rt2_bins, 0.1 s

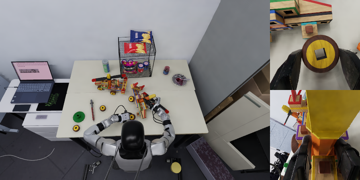R 410 -102 98, 73 68 -10, 33 -48 -81, 28. L 277 15 57, 30 -82 -49, -95 -19 -26, 51. Camera -157 8 1169, 53 -2 -85, -1 -100 2

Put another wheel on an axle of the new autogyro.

0 128 128 128 128 128 128 255 128 126 127 127 127 126 223
